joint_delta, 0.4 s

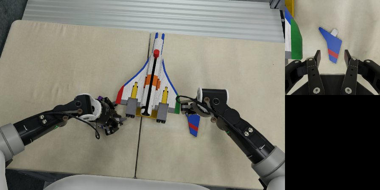R joints -41 -27 52 -89 41 43 86, 420 -191 91, 13 2 -99, 6 -100 -2, 53. L joints -45 29 -74 -78 -41 -22 -45, 394 84 21, 12 -40 -91, 96 28 0, 26. Camera 98 -28 962, 39 3 -92, 8 -100 0

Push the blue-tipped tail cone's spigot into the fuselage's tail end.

R490496553533443521475501 L501501498498501502500474
